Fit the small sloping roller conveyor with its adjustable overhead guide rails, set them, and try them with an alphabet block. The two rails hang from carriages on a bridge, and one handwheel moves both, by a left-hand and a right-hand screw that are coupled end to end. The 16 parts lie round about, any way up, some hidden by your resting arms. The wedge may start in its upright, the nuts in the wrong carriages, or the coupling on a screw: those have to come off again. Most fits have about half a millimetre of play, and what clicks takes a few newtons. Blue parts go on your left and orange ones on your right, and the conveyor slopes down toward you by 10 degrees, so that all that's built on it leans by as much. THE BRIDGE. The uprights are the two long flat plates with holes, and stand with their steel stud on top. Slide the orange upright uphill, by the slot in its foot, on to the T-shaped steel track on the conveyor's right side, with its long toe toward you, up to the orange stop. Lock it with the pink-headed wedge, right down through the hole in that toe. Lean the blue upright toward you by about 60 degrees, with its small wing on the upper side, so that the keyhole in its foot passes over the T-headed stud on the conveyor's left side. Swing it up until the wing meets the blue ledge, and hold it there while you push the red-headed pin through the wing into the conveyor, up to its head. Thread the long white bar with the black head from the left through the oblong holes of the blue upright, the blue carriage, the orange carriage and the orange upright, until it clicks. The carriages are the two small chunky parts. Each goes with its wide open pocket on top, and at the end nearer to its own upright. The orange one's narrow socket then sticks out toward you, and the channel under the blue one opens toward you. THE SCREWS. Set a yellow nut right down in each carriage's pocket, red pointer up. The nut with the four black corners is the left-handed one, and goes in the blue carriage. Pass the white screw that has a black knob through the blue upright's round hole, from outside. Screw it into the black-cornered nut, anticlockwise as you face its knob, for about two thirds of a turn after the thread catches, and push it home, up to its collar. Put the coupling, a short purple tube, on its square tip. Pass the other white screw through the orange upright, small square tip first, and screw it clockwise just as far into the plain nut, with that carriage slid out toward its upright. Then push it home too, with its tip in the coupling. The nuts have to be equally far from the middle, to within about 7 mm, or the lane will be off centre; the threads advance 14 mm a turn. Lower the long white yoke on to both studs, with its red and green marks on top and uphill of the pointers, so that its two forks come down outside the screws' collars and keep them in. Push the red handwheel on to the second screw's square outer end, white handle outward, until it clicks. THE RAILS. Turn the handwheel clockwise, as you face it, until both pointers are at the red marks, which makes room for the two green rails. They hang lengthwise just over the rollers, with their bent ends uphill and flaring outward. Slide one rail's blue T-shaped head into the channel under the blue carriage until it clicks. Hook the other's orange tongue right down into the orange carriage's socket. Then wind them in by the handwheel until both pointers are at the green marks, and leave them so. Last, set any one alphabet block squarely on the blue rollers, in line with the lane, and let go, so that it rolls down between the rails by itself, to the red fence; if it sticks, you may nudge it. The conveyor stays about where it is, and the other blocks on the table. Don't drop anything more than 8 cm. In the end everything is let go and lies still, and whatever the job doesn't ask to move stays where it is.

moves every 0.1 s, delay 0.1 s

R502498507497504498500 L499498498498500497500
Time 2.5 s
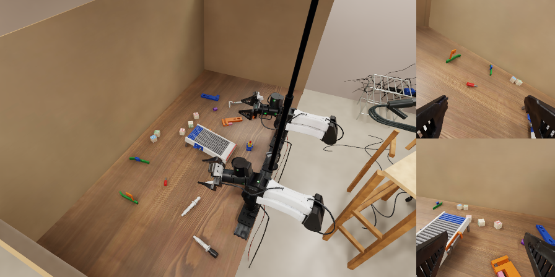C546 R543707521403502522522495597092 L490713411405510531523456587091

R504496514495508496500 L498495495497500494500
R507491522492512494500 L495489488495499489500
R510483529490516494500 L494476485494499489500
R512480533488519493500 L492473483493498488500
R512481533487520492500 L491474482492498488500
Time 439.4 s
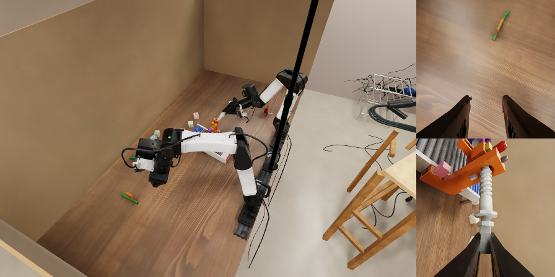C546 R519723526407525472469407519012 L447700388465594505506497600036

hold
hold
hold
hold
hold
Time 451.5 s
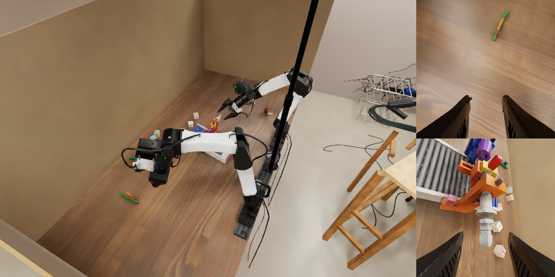C546 R516722517416546470446422531054 L447700388465593505506497600036

R501500502511505516500
R500502502509505513500
R499505502507505510500
R498507502505505507500
R496506503504505506500
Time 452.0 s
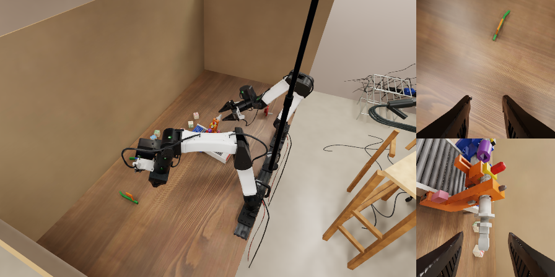C546 R516723516408531475464409520054 L447700388465593505506497600036

R494501504504505508500
R495499505502505505500
R498502505499505500500
R498500506499505499500
R498498506500505500500
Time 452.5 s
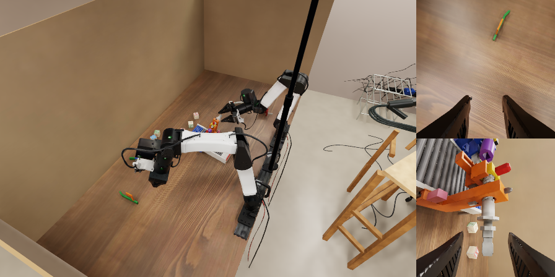C546 R515723516406526476470406517054 L447700388465593505506497600036

R498498506500505500500
R498498506500505500500
R498498505499504500500
R499498503
R499497501
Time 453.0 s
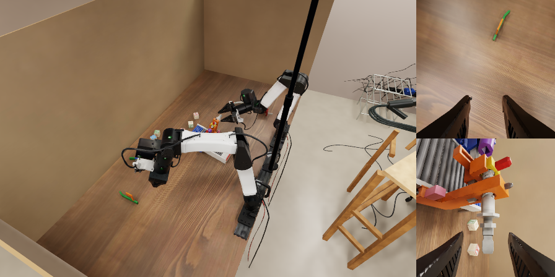C546 R514723517406527480470407519054 L447700388465593505506497600036

R499497500
R500497500
R500497500
R500498500
hold
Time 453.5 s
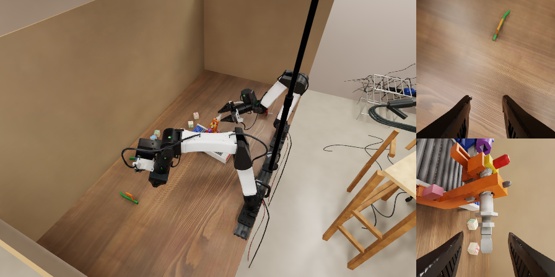C546 R514723517405526481470406519054 L447700388465593505506497600036

hold
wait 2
R500499501502499501491
R500499502503499502491
R500500502502499502479
R500503501501499500483
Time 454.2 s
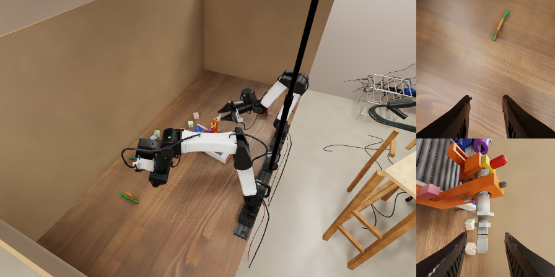C546 R514721518405523481473405517033 L447700388465593505506497600036

R501506499499499498485
R501506499499499498493
R501506499
R501506499
R501506499
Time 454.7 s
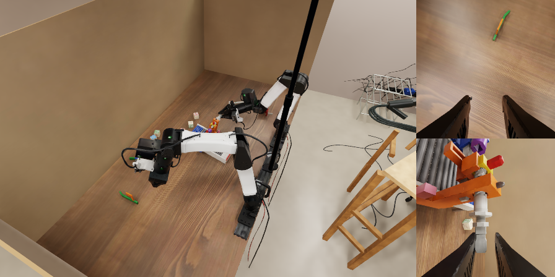C546 R514721518405524481473405517023 L447700388465593505506497600036

R501504500
R501503500500500499477
R501502500500500499477
R500500501500500500489
R500500501501500500489
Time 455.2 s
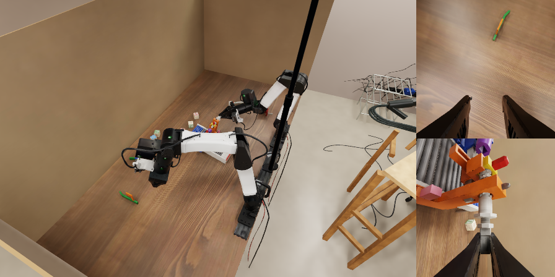C546 R514723517405525480472406517012 L447700388465593505506497600036

R500500501501500500489
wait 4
R499496499
R498492497
R496487498497500497490
R493485500495500494490
R493485499493500491490
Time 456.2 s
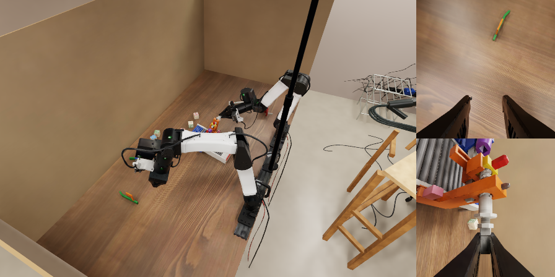C546 R514723517407531479465409520012 L447700388465593505506497600036

R494485498491500489490
R494487498490500487490
R494488498489499486490
R494490498488499485490
R494492498488499485490
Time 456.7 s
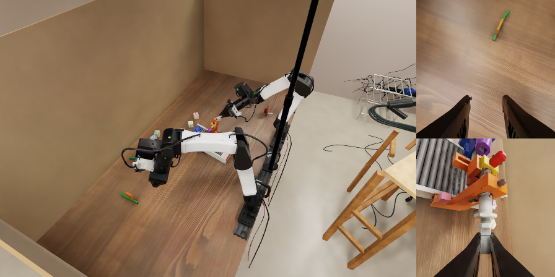C546 R515723517419552474442426534012 L447700388465593505506497600036

R493492497487499484490
R493492497486499484490
R493491497487499484490
R493491498487499485490
R493491498487500485490
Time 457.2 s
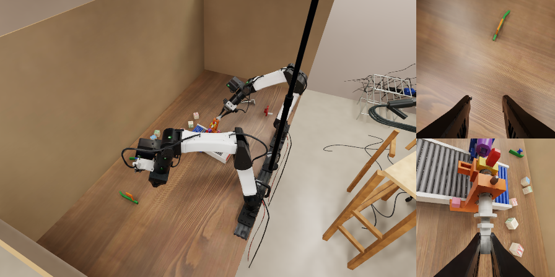C546 R515724517439570463422457545012 L447700388465593505506497600036

R494492497486500484490
R492491498487500485490
R492492498487500485490
R492492498487500485490
R492492499487501485490
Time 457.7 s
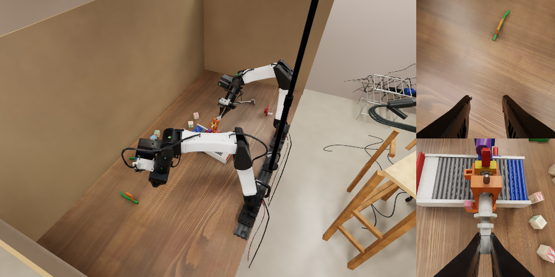C546 R516725517459577451415487550012 L447700388465593505506497600036

R492492498487501485490
R492493498487501485490
R492493498487501485490
R492493498487501485490
R491493498488501487490
